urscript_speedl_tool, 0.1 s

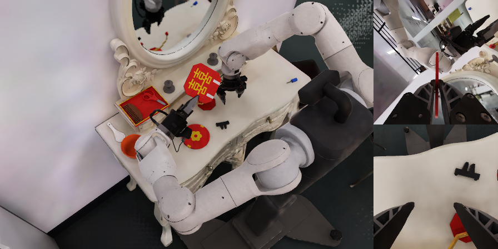R 198 1144 847, 13 99 -10, -89 7 -45, 73. L 29 941 696, 66 -26 71, -27 80 54, 5. Camera 1357, 0 85 52, 100 0 0

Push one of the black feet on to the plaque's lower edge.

speedl(in_tool([-0.008, -0.014, -0.007, -0.01, -0.01, 0.02]), a=5) # right
rq_move(27) # right
speedl(in_tool([0.000, 0.000, 0.000, 0.00, 0.00, 0.00]), a=5) # left
rq_move(255) # left
